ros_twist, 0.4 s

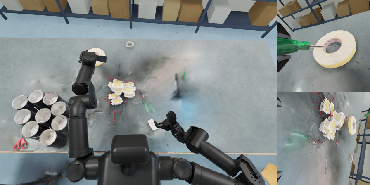R 316 -191 140, 70 46 -54, 54 -84 0, 107. L 759 369 208, 60 40 -69, -78 12 -61, 31. Camera 16 -32 1132, 43 -1 -90, 1 -100 1

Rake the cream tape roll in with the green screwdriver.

right_twist: {linear: {x: 0.000, y: 0.000, z: 0.000}, angular: {x: 0.00, y: 0.00, z: 0.00}}
right_gripper: {position: 0.106}
left_twist: {linear: {x: -0.036, y: 0.000, z: -0.014}, angular: {x: 0.00, y: 0.22, z: 0.00}}
left_gripper: {position: 0.000}
